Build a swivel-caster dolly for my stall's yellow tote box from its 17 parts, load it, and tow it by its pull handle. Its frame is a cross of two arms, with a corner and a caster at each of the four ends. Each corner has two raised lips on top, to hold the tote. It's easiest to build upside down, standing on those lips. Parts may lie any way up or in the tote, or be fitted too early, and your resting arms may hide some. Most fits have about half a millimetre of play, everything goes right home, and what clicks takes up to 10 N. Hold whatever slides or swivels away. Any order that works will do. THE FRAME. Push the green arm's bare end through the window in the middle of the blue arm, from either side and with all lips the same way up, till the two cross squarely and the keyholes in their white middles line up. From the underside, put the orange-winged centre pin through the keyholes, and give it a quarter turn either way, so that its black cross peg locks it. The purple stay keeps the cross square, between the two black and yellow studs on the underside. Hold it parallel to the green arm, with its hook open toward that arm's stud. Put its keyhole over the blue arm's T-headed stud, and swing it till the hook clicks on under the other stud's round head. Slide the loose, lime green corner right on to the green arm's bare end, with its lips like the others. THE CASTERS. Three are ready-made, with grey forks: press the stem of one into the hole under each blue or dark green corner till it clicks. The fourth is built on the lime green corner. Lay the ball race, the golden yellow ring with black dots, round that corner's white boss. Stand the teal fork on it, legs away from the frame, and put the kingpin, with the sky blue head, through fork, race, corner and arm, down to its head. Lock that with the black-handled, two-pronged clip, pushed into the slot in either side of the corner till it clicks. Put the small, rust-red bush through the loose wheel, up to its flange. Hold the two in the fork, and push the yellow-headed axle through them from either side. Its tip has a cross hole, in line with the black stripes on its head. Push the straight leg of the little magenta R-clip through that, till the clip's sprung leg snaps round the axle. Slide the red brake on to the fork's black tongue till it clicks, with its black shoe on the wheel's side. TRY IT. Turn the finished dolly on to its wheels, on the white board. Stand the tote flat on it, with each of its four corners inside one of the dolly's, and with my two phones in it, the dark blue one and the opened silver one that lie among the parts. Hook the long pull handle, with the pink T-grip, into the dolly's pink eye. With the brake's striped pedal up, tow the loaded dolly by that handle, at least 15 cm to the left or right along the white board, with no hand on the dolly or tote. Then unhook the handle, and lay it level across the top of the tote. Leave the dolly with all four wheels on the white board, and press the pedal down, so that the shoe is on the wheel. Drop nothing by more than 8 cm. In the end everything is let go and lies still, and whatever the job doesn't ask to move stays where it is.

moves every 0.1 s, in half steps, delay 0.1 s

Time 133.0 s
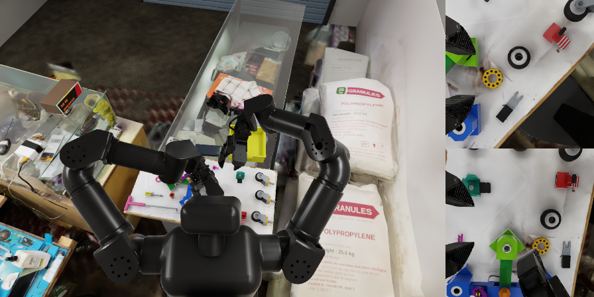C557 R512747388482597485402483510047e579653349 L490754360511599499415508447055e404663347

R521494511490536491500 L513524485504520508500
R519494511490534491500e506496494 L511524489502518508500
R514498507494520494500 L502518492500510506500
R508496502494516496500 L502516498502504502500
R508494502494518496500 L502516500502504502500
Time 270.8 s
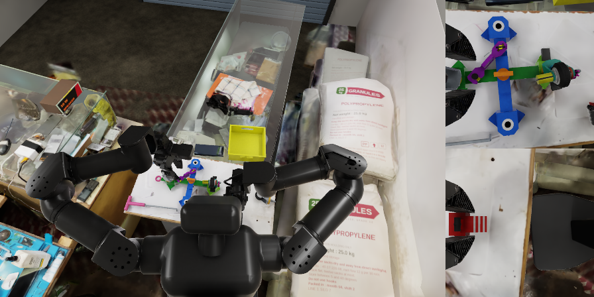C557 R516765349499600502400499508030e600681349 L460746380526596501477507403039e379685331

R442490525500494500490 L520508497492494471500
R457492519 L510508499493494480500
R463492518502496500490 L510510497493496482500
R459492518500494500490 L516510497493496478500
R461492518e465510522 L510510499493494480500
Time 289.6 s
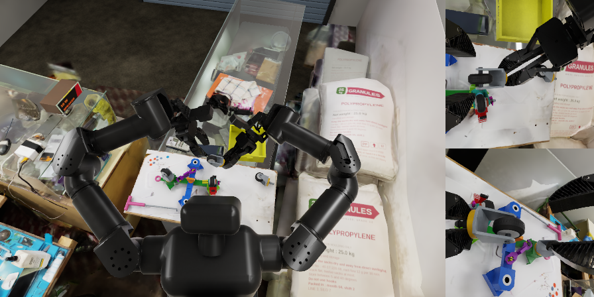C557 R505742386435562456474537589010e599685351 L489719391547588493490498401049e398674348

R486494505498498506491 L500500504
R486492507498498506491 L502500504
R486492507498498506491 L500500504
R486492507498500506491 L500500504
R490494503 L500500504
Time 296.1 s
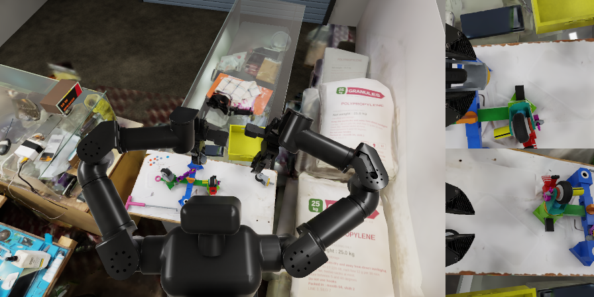C557 R541750385468593482511523597026e611677336 L480745397504600503474504404041e413669354

R545526485507510480500 L481512517505508520490
R543524485509508483500 L479510517505506518490
R549530485511510481500 L479510517505508518490
R545528485509510481500 L479510515505508516490
R521516487503504490500 L485504511503504510490
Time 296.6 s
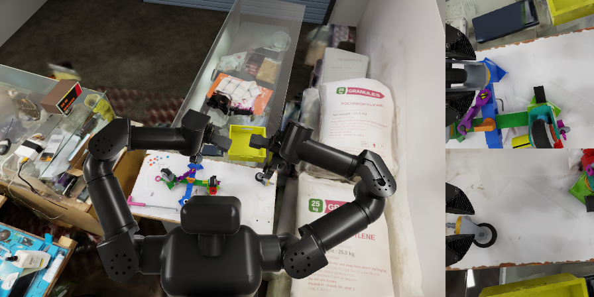C557 R554757382485599494525509596026e614677332 L476748400487599507465503406041e419665355

R517512489502504494500 L489502509502502508490
R523516491504506492500 L491502512504502508490
R521516489504504492500 L491504510504502508490
R515512491504502494500 L492502508502502506490
R513510491502502494500 L492502508502502506490
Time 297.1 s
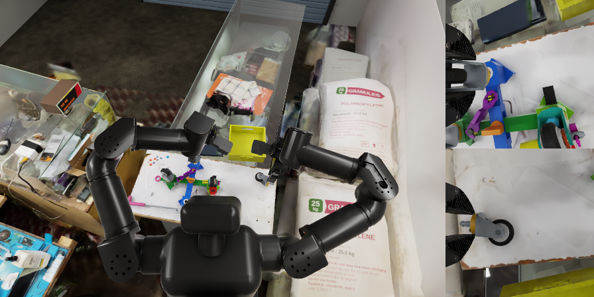C557 R560760381491600499528503596026e616678331 L474749401481598509463501407041e421664355

R510510493502504496500 L491502510
R510510493502504496500e498486496 L494502508502502504490
R510508493500502496500e498482496 L494500508
R514506497502502494500 L494500508502500504490
R508506498 L494500508
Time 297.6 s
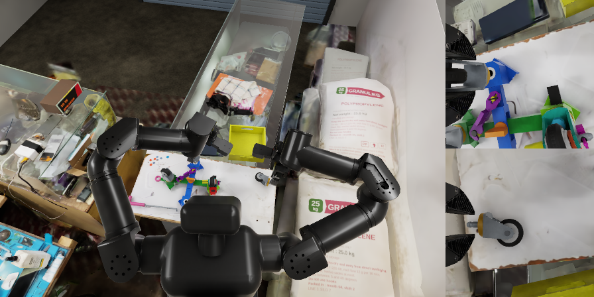C557 R562762380495600502531500595026e616677330 L473750402478597510461501408041e423663355

R500504494 L496500506
R498502496 L498498504
R498502496 L498498504
R498502496 L498498504
hold
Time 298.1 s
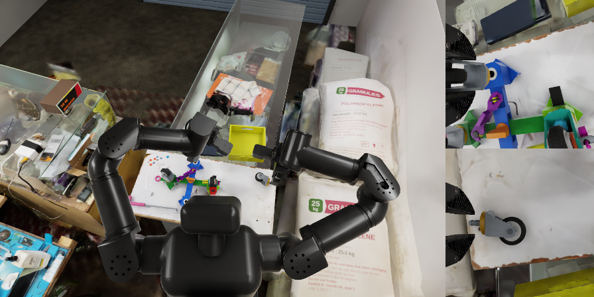C557 R563763380496600502531499595026e616677330 L473750402477597510461501408041e423663355

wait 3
L500502500
L500504502
L502506502500498500490
L502508502500496500490
L502510500
L502512498
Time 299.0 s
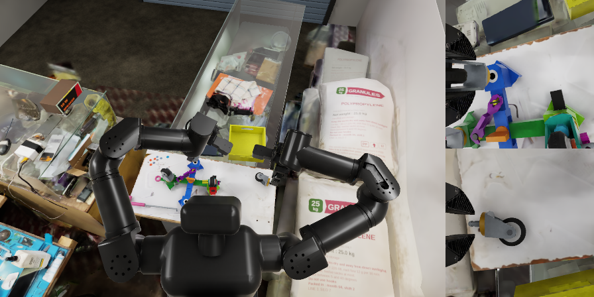C557 R563763379496600502531499595026e616677330 L473750403477597510463501407041e424664356

L502512498
L500512498
L500514498
L500516498e496520508
L500518498e496522508
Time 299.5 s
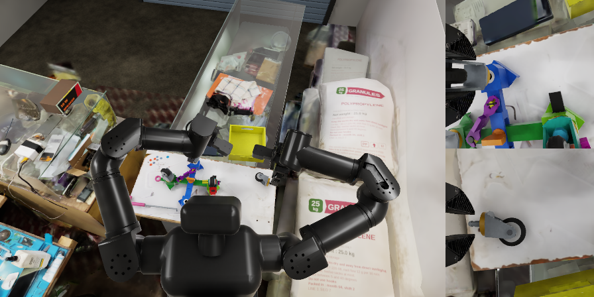C557 R563763379496600502531499595026e616677330 L473753403476597510463501407041e424666357

L502522496
L502518496
L502516496
L502512498
L502514498
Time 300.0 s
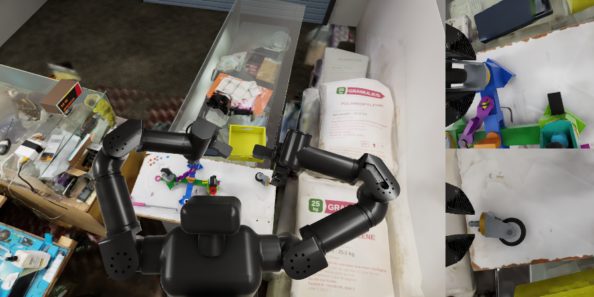C557 R563763379496600502531499595026e616677330 L472757403477597510463501407041e424669358

L502516498
L502514498
L500510498
L500510498
L500510498
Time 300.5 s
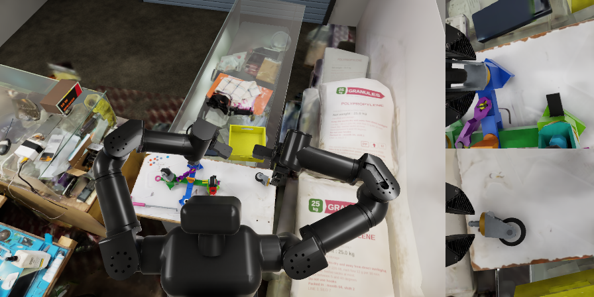C557 R563763379496600502531499595026e616677330 L473758403477597510463501407041e424670358

L500510498
L500510498
L500500500
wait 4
L500502500500500500514
L500502500500500500509
L500500500500500500507
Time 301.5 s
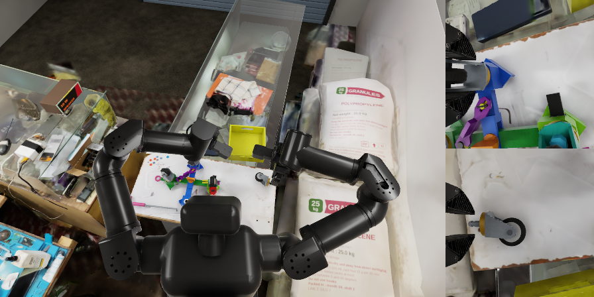C557 R563763379496600502531499595026e616677330 L473758403477597510463501407047e424670358

hold
hold
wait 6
R498522500 L504488498
R498540500 L506478496
R498532496 L506482498
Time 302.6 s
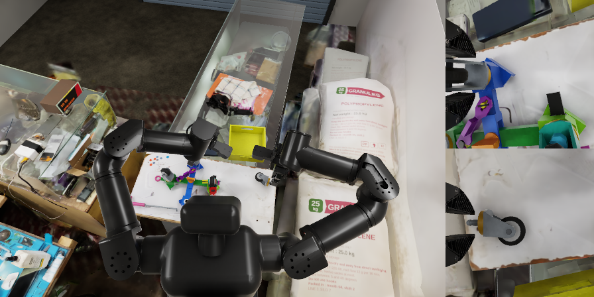C557 R563765380497600503531498595026e616678330 L473757403477597510463501407048e424669358

R500522498 L506478498
R498518500 L508474496
R500516498e496488502 L510472499
R500512500e496484500 L506478498
R504506504 L506482498
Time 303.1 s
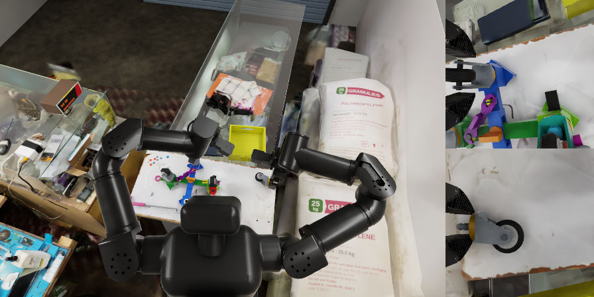C557 R562771379496600502531499595026e616679331 L474751403477597510463501407048e425666357

R500504502 L506484498
R500504502 L506486498e498504502
R500506502 L504486498e496504502
R500506502 L504488498
R500504502e496484500 L502490498
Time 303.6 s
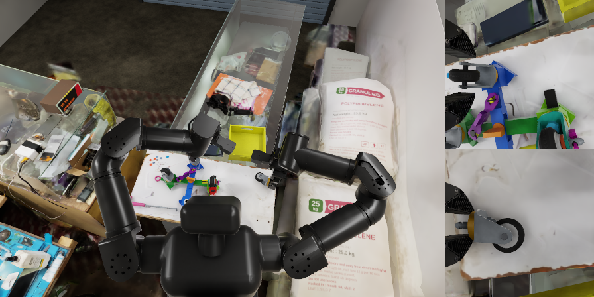C557 R562772379496600502531499595026e615678331 L475748402477597510463500407048e425665357

R500502502500500500474e496482500 L502494500
R504498504502500500474
R502500502502500500483
R500500502500500500491
R500500502500500500491
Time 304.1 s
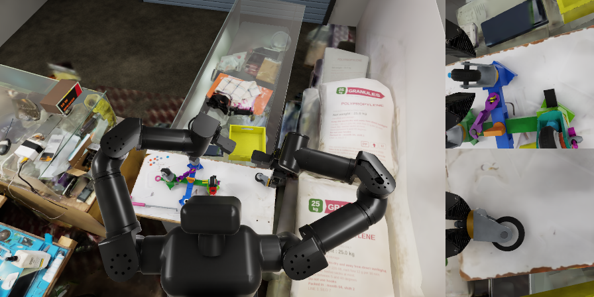C557 R562772379496600502531499595009e615677331 L475747402477597510463501407048e423666356

R500500500500500500491
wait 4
R500496500 L504496496499498484500
R500492500 L506492494498496468500
R500482500 L504490492494494464500
R500476500 L507492488494494464500
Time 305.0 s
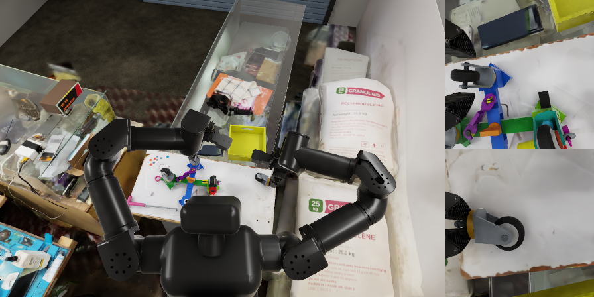C557 R563771379496600502532499595009e614675331 L476745401494599508467506406048e414669354

R484470503498496506491 L509492488494494462500
R470466506493494510491 L509492488494496462500
R455468513491490515491e485476509 L509492490494496464500
R447470515489488519491e485480511 L507492488492496463500
R445474515489488519491 L507492490492496461500
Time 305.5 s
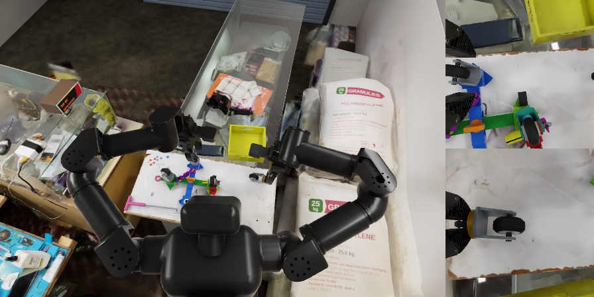C557 R553763380485599493524510596010e613672332 L478742399528596504474511404048e397680348

R439472514489488523491 L507492490492496461500
R435472514486486525491 L507492490492496465500
R437472516486486525491 L505492490492496465500
R459484512493492516491 L502496494495496478500e475536480
R459484512493494516491 L500498496495496480500
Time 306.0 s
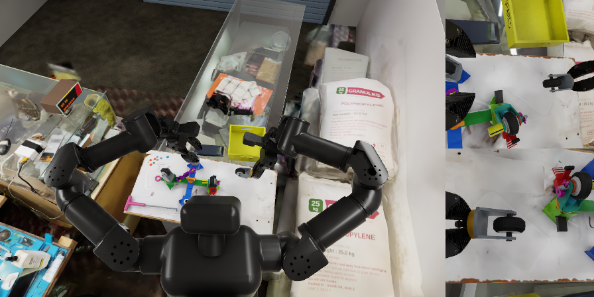C557 R538757383467592480510524597010e609671337 L480740398554584500482512402048e385690341

R441474509489488523491 L508492492494498470500
R455480509493492518491 L500498496493496478500
R455482509493492518491 L500498496493496478500
R439474508491488523491 L506490492492498469500
R457482507493492518491e489522521 L498498498493496480500
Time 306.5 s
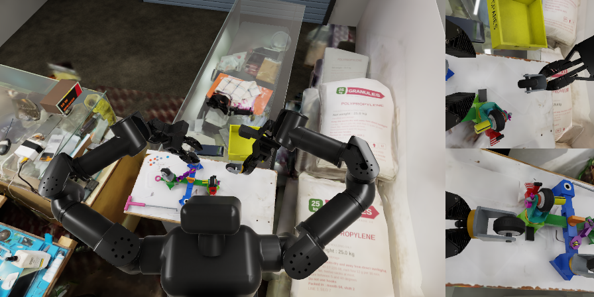C557 R525751384453582469495533594010e605674342 L482737395573568497486511402048e380697335

R457482507493494518491e491528521 L500498498493496478500
R441476511490492525491 L506490494492498467500
R435472510490490527491 L500494496488496465500
R445478509493492524491 L500494494488496467500
R466486506495494516491 L498498498493498480500
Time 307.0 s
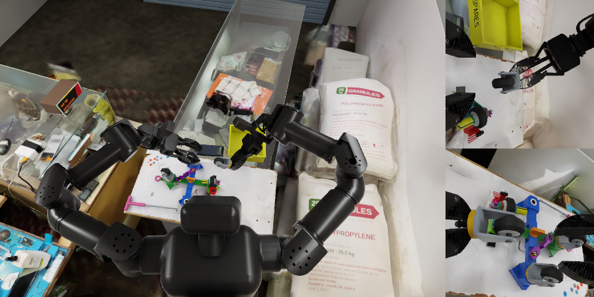C557 R511745386440569460482537591010e601679348 L483735394589546494490507401048e377703329

R474488504495496512491 L500500498493498482500
R470486506495496512491 L504494496493498478500
R472488504497496512491 L500500498493498480500
R482492503498498508491 L498500500495498486500
R486492501498498508491 L498500500495498486500
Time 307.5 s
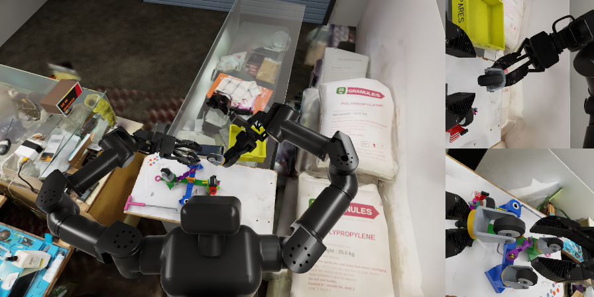C557 R506743388435563456476537590010e598682351 L483733393595532493492504400048e375707327

R484492501498498508491 L500496498495500484500
R484492501498498506491 L500498498493500484500
R484492501498496506491 L500498498493498484500
R488492501 L500502498497500490500
R492496502500500504491 L502498496493500482500
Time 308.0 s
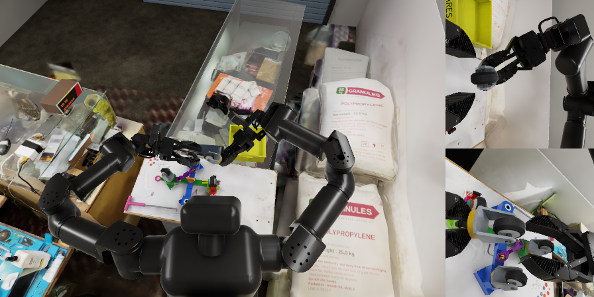C557 R502742388433559454472538588010e596683353 L484732392598518492492501400048e376710325

R490492501500500506491 L504492494490500469500
R492494500 L502502496491500479500e506532494
R496498500 L500510500496498496500e502518496
hold
hold
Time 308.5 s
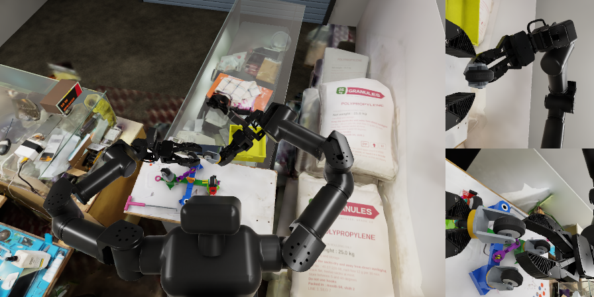C557 R501741388432557454471537588010e596684353 L484730392600504492492498400048e376715325

hold
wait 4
L504502498498498498500
L510504495494494498500
L526502494496496498500
L537502492
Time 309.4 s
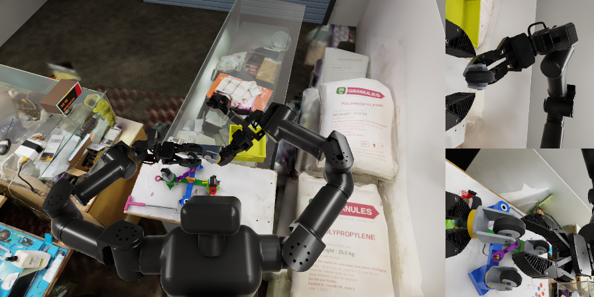C557 R501741388432557454471537588010e596684353 L486731392600503496496496400048e376716324

L539504492
L530504496
L524502495
L520502497
L518500497
